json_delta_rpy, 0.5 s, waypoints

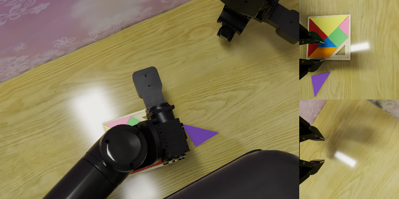R 391 -281 61, 0 0 -100, -52 85 0, 49. L 238 -30 30, 2 4 -100, -15 -99 -4, 36. Camera 177 25 1080, 14 -7 -99, -45 -89 0

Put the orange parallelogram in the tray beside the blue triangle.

{"right": {"position": {"x": -0.2, "y": 0.6, "z": -0.3}, "rotation": {"roll": -0.3, "pitch": 0.0, "yaw": 0.0}}, "left": {"position": {"x": -11.1, "y": 11.2, "z": 25.0}, "rotation": {"roll": -0.1, "pitch": 0.0, "yaw": 0.0}}}
